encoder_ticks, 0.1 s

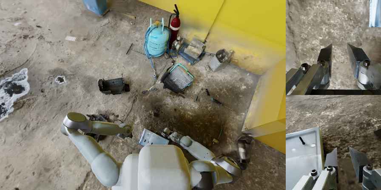R joints -61 44 -25 85 24 6 -12, 339 -76 97, 45 69 -57, 84 -55 0, 21. L joints -21 -42 106 -117 -123 23 -44, 258 197 173, 0 1 -100, -44 -90 -1, 23. Camera 53 53 1548, 40 2 -92, 2 -100 -1
1355,2545,1760,3020,2322,2121,1912,21,1814,1573,3258,720,647,2307,1544,23

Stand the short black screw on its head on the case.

1351,2537,1798,3071,2352,1993,1950,22,1814,1573,3258,720,647,2307,1544,23
